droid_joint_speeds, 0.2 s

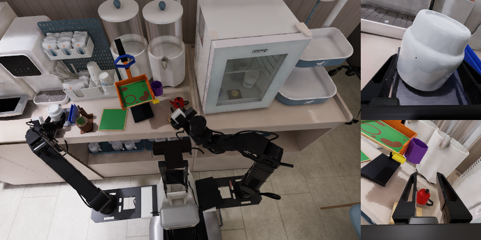R joints 55 97 -44 -50 -28 -26, 312 -30 240, 89 45 -5, 42 -79 46, 28. L joints 45 147 -64 -79 -49 -10, 469 622 39, 100 -6 -7, -5 -98 21, 81. Camera -162 -17 917, 51 -4 -86, -10 -100 -2

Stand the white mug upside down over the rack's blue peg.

[0.08, 0.25, -0.19, 0.01, -0.20, -0.66, 0.74, 0.01, 0.08, -0.03, -0.08, -0.05, -0.02, 0.01]
